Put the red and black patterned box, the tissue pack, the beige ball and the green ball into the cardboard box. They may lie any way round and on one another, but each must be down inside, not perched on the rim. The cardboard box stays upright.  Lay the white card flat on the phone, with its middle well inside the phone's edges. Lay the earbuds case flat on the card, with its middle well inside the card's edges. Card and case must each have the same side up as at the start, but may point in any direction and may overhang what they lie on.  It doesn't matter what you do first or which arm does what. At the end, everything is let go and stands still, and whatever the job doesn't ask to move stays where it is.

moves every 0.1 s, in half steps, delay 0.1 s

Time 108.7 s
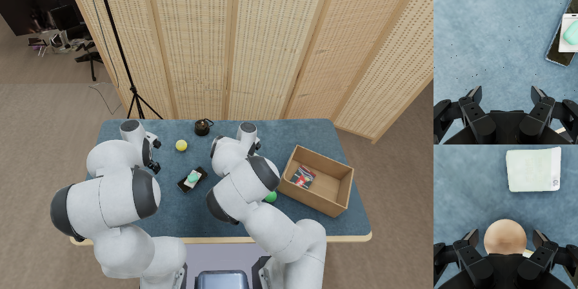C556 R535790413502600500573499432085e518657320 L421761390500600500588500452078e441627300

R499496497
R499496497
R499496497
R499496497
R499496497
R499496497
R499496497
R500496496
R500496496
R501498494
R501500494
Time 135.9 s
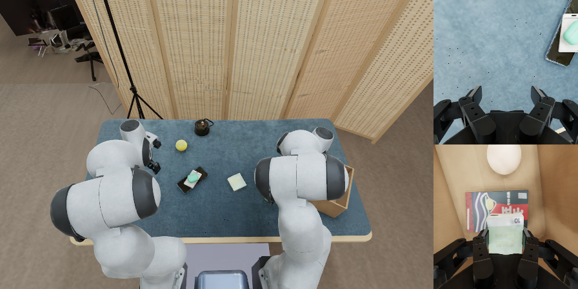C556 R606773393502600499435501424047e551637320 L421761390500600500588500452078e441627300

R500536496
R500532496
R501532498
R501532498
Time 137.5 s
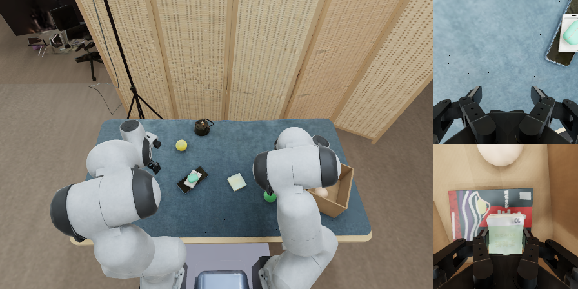C556 R606785392501600500435501424047e551642329 L421761390500600500588500452078e441627300

hold
hold
hold
hold
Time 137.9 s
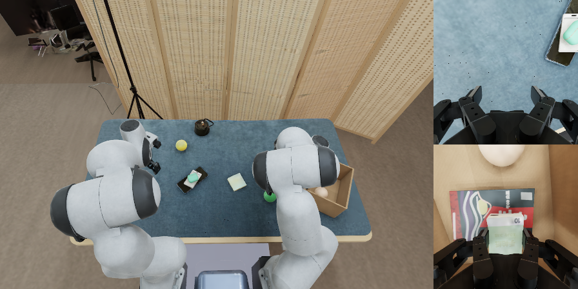C556 R606785392501600500435501424047e551642329 L421761390500600500588500452078e441627300

hold
hold
hold
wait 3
R501500498500502500524
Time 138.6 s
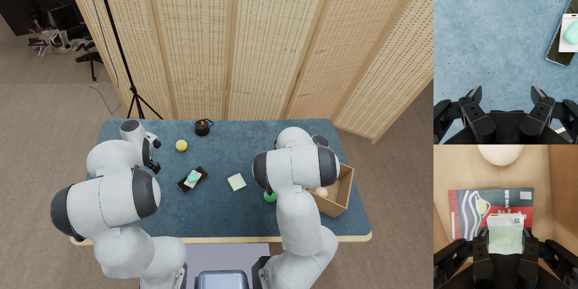C556 R606785392501600499435500424047e551642329 L421761390500600500588500452078e441627300

R501500498500502500524
R499500497500500500524
R498500499498500499517
R498500499498500499505
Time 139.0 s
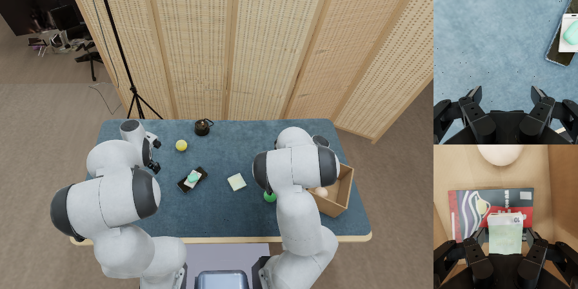C556 R606785392501600499435500424068e551642329 L421761390500600500588500452078e441627300

hold
hold
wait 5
R503496499
R503494499
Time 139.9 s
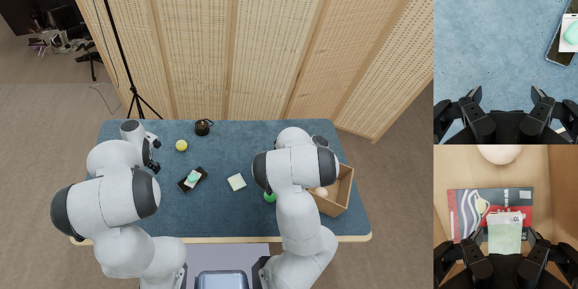C556 R606785392501600499435500424071e550642329 L421761390500600500588500452078e441627300

R503456499
R501420498
R494378499
R478360499505502507500
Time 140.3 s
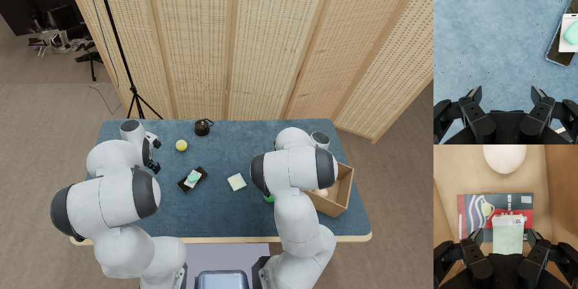C556 R609779392505600497436501423071e549641326 L421761390500600500588500452078e441627300

R466394495507502513500
R449412481500488513500e532448399
R442424469490476510500e497470414
R428426461483464502500
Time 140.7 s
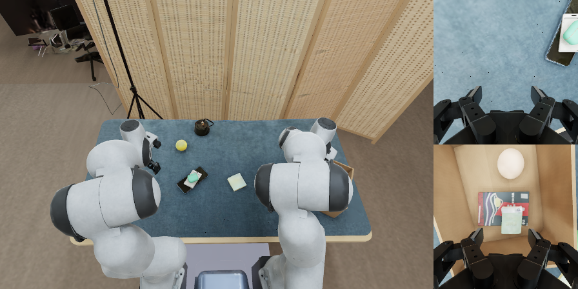C556 R607758394505600498437502422071e549633311 L421761390500600500588500452078e441627300

R416428461482454495500
R412448461481452490500
R416468457481452485500
R435486456484460484500
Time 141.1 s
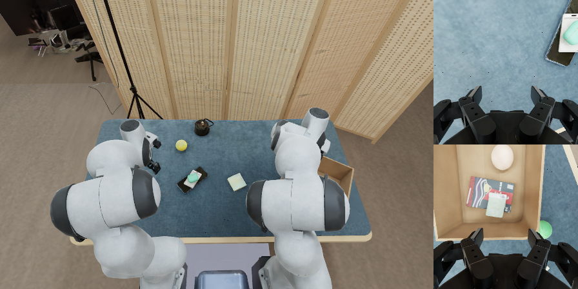C556 R593747391505600492453496412071e542632300 L421761390500600500588500452078e441627300

R442504452483462486500
R444518449482462488500
R451526451482464490500
R445538450481464492500
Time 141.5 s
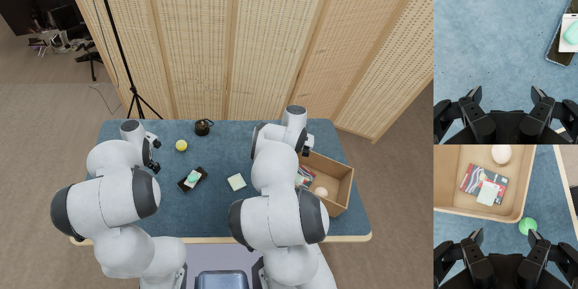C556 R580744388514598488469492405071e532636292 L421761390500600500588500452078e441627300

R441546450480460491500e489504474
R449546452481464492500
R450556450481462492500
R452566449480460491500
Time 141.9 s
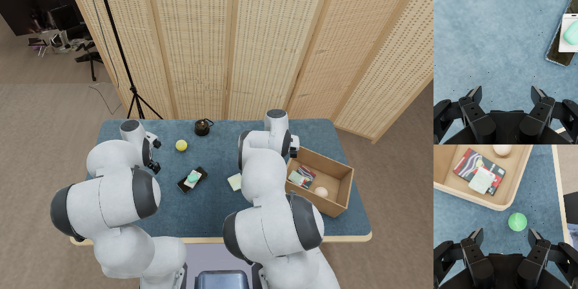C556 R570747384520597484483488402071e529637288 L421761390500600500588500452078e441627300

R464566453481464492500
R479580455482464490500
R494584460485464494500
R505584466487464495500
